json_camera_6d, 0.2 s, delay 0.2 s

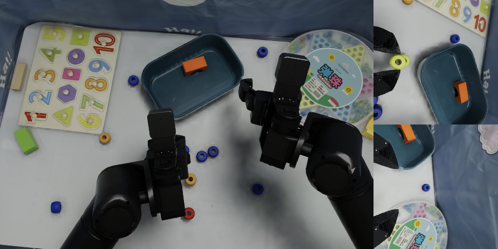R 186 -94 795, 12 -48 87, 98 17 -5, 73. L -47 34 827, -6 -33 94, 99 -11 3, 27. Camera 878, 0 -25 -97
{"right": {"position": [0.186, -0.094, 0.795], "rotation": [0.125, -0.863, -0.490, 0.984, 0.170, -0.048], "gripper": 0.073}, "left": {"position": [-0.047, 0.034, 0.827], "rotation": [-0.093, -0.937, -0.336, 0.994, -0.108, 0.029], "gripper": 0.027}}

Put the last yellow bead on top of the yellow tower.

{"right": {"position": [0.186, -0.094, 0.795], "rotation": [0.124, -0.863, -0.490, 0.984, 0.170, -0.049], "gripper": 0.073}, "left": {"position": [-0.052, 0.023, 0.837], "rotation": [-0.098, -0.936, -0.337, 0.993, -0.114, 0.030], "gripper": 0.017}}
